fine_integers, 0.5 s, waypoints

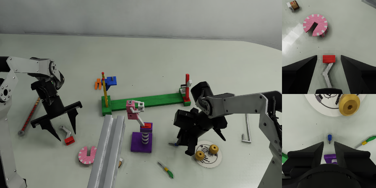R 278 -135 36, 7 39 -92, -99 16 0, 24. L 263 250 45, -45 -32 -83, -58 81 0, 50. Camera -122 -37 708, 66 5 -75, 8 -100 0
27813,-13547,3563,-18211,21370,3681,2431,26346,24958,4470,7842,-24506,2411,4977

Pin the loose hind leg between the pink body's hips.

27666,-13652,1527,-18167,21452,3705,2466,26354,24966,4479,7839,-24515,2409,4954
